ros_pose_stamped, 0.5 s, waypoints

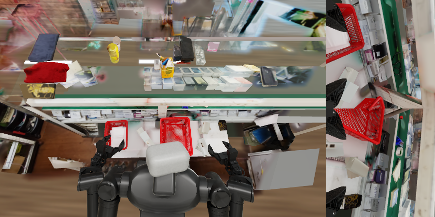R 272 -344 233, 80 20 -57, 26 -97 2, 92. L 271 334 230, 80 -22 -56, -26 -97 1, 92. Camera 51 7 1280, 40 2 -92, 6 -100 0
right_pose: {position: {x: 0.2719, y: -0.3439, z: 0.2328}, orientation: {x: -0.878, y: -0.120, z: -0.460, w: 0.051}}
right_gripper: {position: 0.0924}
left_pose: {position: {x: 0.2705, y: 0.3342, z: 0.2298}, orientation: {x: 0.877, y: -0.113, z: 0.462, w: 0.063}}
left_gripper: {position: 0.0924}

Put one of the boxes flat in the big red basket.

right_pose: {position: {x: 0.2836, y: -0.3526, z: 0.2034}, orientation: {x: -0.922, y: -0.145, z: -0.356, w: 0.048}}
right_gripper: {position: 0.0782}
